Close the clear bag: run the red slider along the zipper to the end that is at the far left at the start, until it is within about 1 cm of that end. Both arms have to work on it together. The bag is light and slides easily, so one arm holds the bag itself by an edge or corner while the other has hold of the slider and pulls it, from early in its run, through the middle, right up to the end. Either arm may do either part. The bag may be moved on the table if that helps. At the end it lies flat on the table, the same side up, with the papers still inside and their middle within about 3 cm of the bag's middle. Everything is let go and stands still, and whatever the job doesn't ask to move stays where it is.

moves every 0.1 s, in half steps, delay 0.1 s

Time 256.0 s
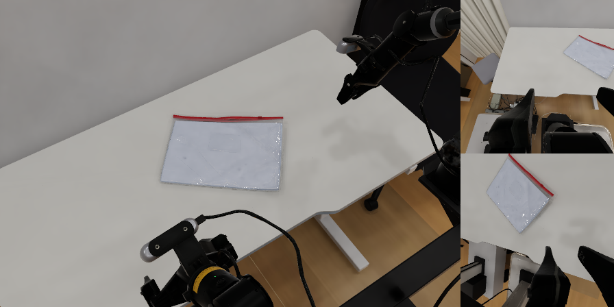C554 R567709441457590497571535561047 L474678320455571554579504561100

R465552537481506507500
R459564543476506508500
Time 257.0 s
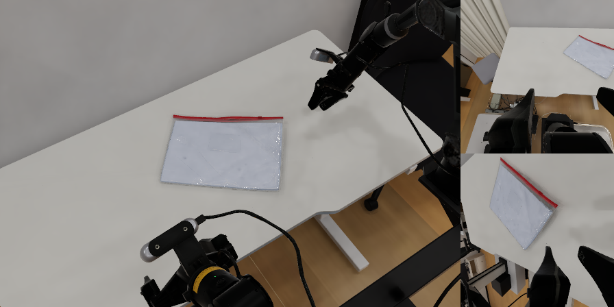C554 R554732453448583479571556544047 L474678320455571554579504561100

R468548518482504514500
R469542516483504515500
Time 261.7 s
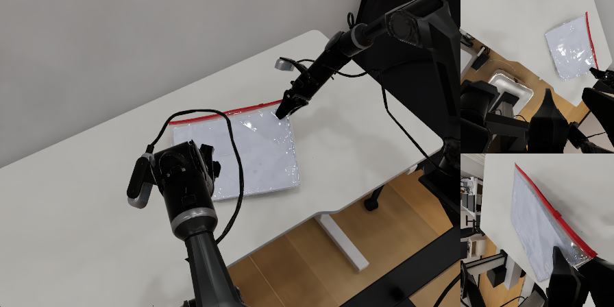C554 R529731446441575470547562563022 L484677353511593536524463590052

R507434474526474500490 L522492544497484479500
R509428470529472499490 L525492551498482477500
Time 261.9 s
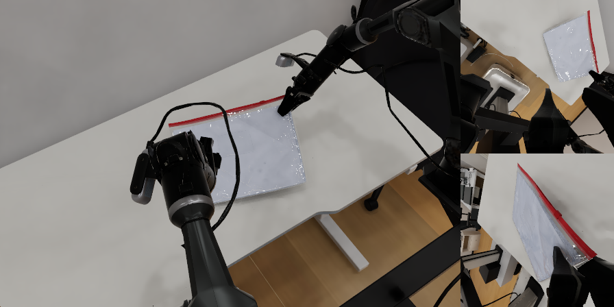C554 R530726444443577471542558570021 L486676356514593535518463591052

R507440474524478499490 L521492542498484480500
R507436474526476500490 L523492545497482479500
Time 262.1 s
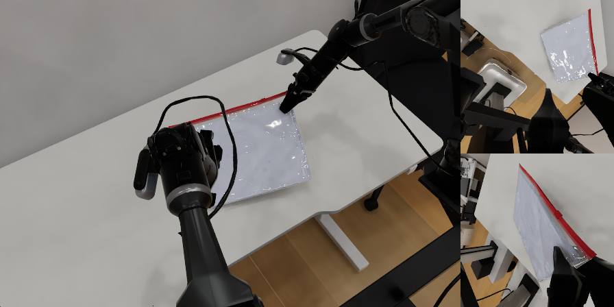C554 R530720442445579473537552577021 L487676359518592534512463592052

R510430473529474499490 L526492552494482475500
R509444478523480498490 L523490543497484482500
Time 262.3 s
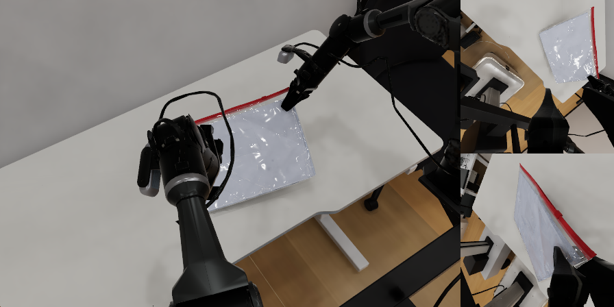C554 R531716440446581475531547583021 L489676362521592533506465593052

R509440475524478499490 L526490545497484479500
R512436470527476498490 L529488551496482476500
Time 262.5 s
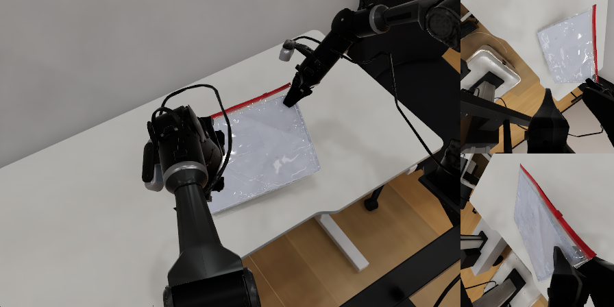C554 R531710439448582478526540588020 L491675365524591533500466594052

R512426465532470499490 L534486562495478471500
R512420462534466498490 L538484564493476470500
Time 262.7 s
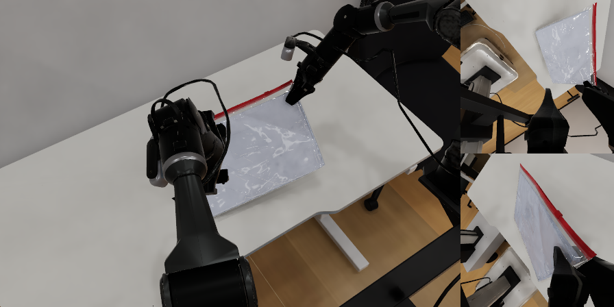C554 R532705437449584481519533592020 L493674369528590533493467594052

R514424462534466498490 L540482565494476468500
R514426462535468496490 L540480565494476468500
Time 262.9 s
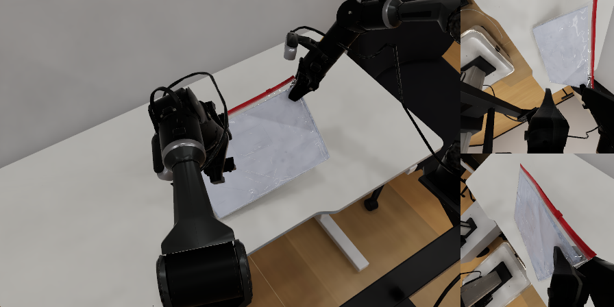C554 R532701435451585483513526596020 L495674373532589533487469594052

R513428464535468496490 L542478564494476468500
R512430465535468496490 L542476564494476468500
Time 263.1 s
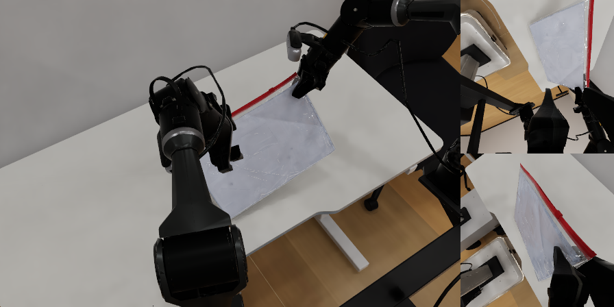C554 R534693431453588488501514599020 L498672379538586534477474594052

R513432468536468499490 L543474563494478468500
R511430471538468500490 L543472563492478467500
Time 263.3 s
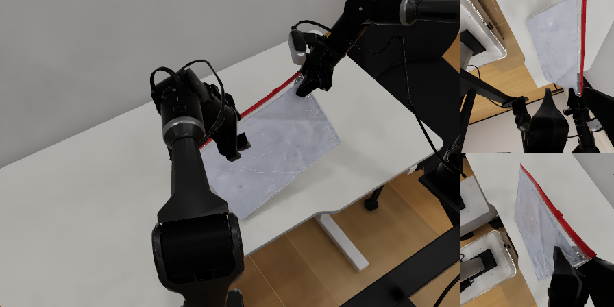C554 R535689428456589491491505599020 L501670383543583535469478592052

R510430473538468500490 L543470563492480467500
R508432472539468498490 L544468561493480465500
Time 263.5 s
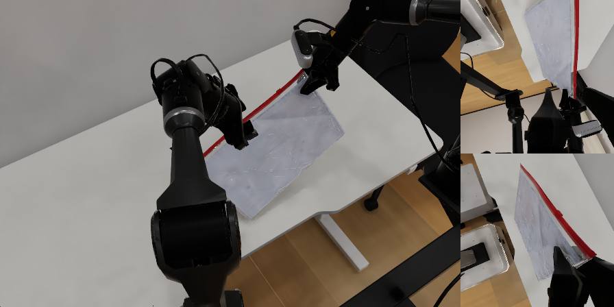C554 R536685426456590495484498599020 L504669387546581536463481591052

R509438475535472501490 L547468557493482465500
R507446478532476501490 L549466557492482464500
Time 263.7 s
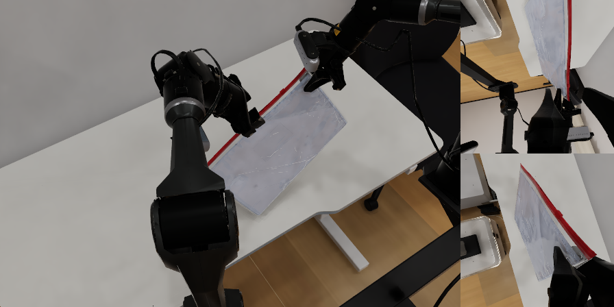C554 R537679423458591501472486595020 L508666393552577537456487589052

R505454484525482502490 L550464555492482464500
R503460488521486501490 L548468551491484466500
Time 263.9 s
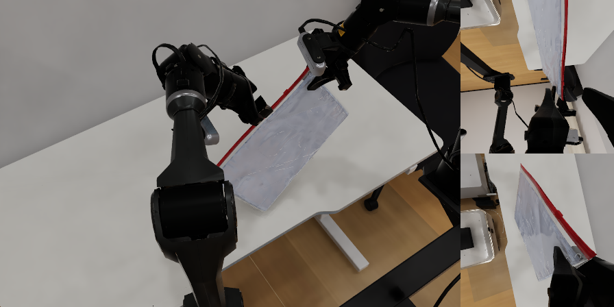C554 R538676421458591505465479591020 L511663397557573538451493587052

R501468494515490502490 L536476537494490475500
R500472496512492503490 L533484530493492477500
